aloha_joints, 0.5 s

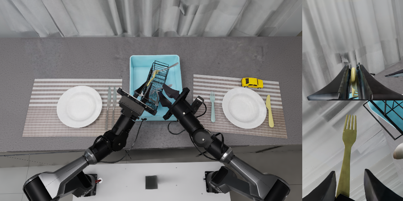R joints 46 67 -52 64 -12 64, 318 -43 245, 82 56 -13, -42 42 -80, 33. L joints -51 74 -53 -37 -32 50, 325 10 289, 83 -53 15, -49 -83 -25, 6. Camera -4 24 958, 37 -3 -93, -3 -100 2
[-0.886, 1.286, -0.931, -0.654, -0.558, 0.870, 0.06, 0.811, 1.168, -0.900, 1.125, -0.216, 1.118, 0.34]

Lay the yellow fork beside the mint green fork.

[-0.929, 1.229, -0.838, -0.623, -0.684, 0.951, 0.00, 0.857, 1.202, -0.931, 1.147, -0.240, 1.184, 0.34]
